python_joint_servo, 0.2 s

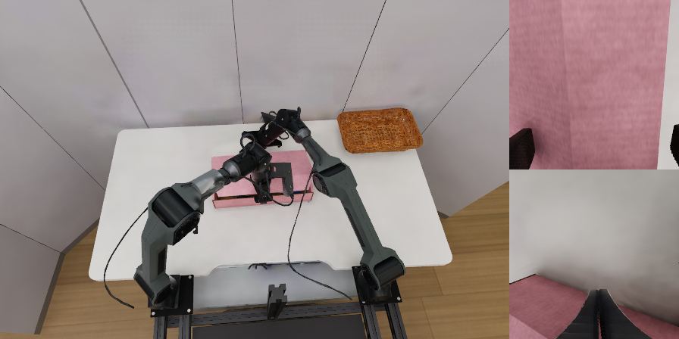R joints 23 158 -147 29 68 15, 493 30 61, 4 56 -83, 7 -83 -56, 0. L joints -47 115 -89 2 61 41, 296 -2 147, 12 -9 -99, -99 -3 -12, 99. Camera -147 23 1051, 48 0 -88, -4 -100 -2
right.servo_j([0.402, 2.751, -2.562, 0.511, 1.196, 0.254])
right.gripper.move(0.000)
left.servo_j([-0.812, 2.008, -1.553, 0.026, 1.069, 0.712])
left.gripper.move(0.099)

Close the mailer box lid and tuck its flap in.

right.servo_j([0.400, 2.748, -2.554, 0.517, 1.181, 0.245])
left.servo_j([-0.814, 1.996, -1.562, 0.019, 1.094, 0.714])
left.gripper.move(0.091)
